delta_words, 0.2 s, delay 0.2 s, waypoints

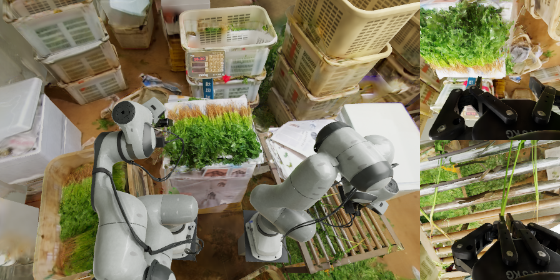R 687 1169 271, 0 100 -1, 1 1 100, 10. L -239 791 537, 3 88 47, -100 3 1, 88. Camera 1231, -1 87 50, 100 2 0

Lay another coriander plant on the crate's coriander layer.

R left 30 up 70 away 40 tipaway 0 close 10
